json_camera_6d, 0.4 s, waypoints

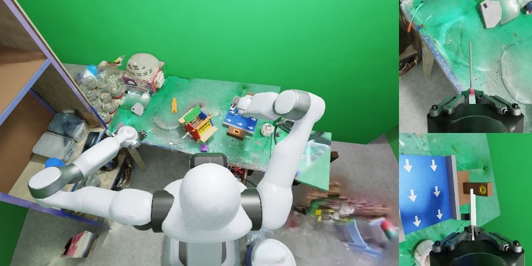R 329 -159 1303, 37 -14 92, 34 -90 -27, 4. L -327 26 1308, 2 2 100, 71 -71 0, 11. Camera 1247, 1 -48 -88
{"right": {"position": [0.329, -0.159, 1.303], "rotation": [-0.867, -0.409, 0.286, 0.337, -0.902, -0.268], "gripper": 0.004}, "left": {"position": [-0.327, 0.026, 1.308], "rotation": [-0.707, -0.707, 0.030, 0.707, -0.707, 0.000], "gripper": 0.011}}

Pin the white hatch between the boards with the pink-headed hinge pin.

{"right": {"position": [0.212, -0.158, 1.237], "rotation": [-0.994, -0.042, 0.100, 0.043, -0.999, 0.013], "gripper": 0.000}, "left": {"position": [-0.296, 0.040, 1.273], "rotation": [-0.495, -0.836, 0.236, 0.751, -0.548, -0.368], "gripper": 0.000}}
